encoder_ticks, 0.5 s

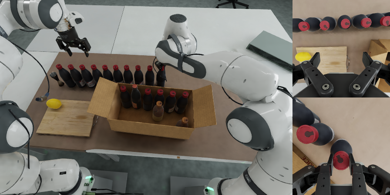R joints 20 23 11 -84 -3 117 -13, 631 -47 195, 13 12 -98, 69 -72 0, 31. L joints 7 -1 -12 -94 0 93 0, 556 398 333, -1 0 -100, -2 -100 0, 88. Camera -7 -3 871, 52 5 -85, 7 -100 -1
2272,2314,2169,1096,2019,3384,1904,31,2131,2036,1913,982,2043,3110,2043,88

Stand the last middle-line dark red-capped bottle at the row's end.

2274,2315,2169,1101,2018,3378,1904,71,2131,2036,1913,983,2043,3110,2043,88
